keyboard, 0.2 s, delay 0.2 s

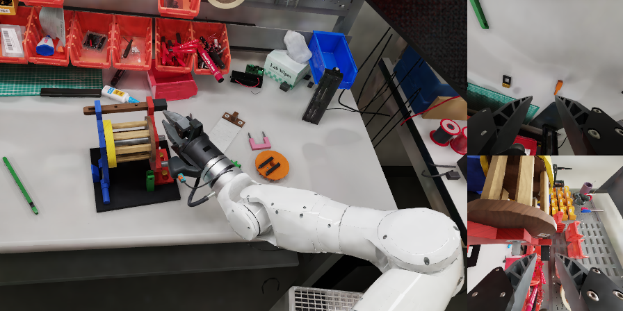R -19 680 596, -69 0 73, 0 -100 0, 30. L -562 748 553, -19 92 34, -78 7 -62, 37. Camera 858, 15 79 60, 98 -18 0

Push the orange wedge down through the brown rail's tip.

L> a15 f15 s4 i1 e4 j2 x1
